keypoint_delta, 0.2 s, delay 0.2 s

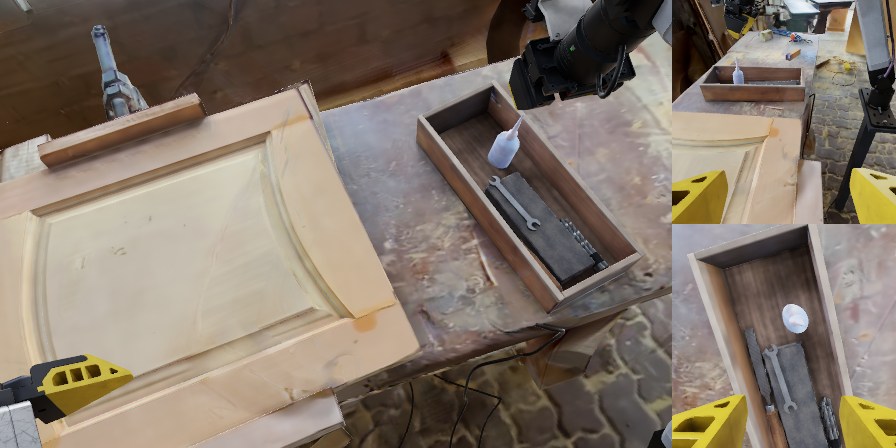R 229 496 440, -9 95 31, 97 1 23, 46. L -183 414 56, 85 24 47, 48 0 -87, 63. Camera 703, -5 88 47, 100 6 0

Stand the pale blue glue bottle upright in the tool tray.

done
